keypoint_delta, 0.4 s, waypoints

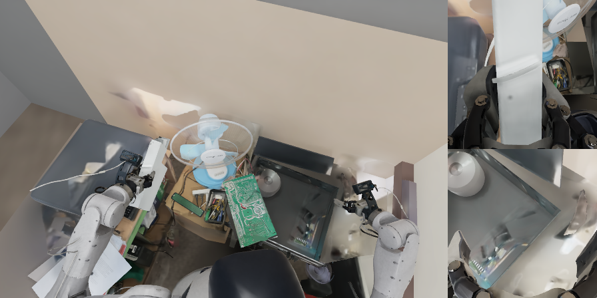R 525 1031 349, -28 60 75, 95 5 31, 126. L -270 907 395, 30 57 76, 94 -5 -33, 42. Camera 1293, 1 88 48, 100 -2 0

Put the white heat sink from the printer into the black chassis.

L634496507497504488578503467
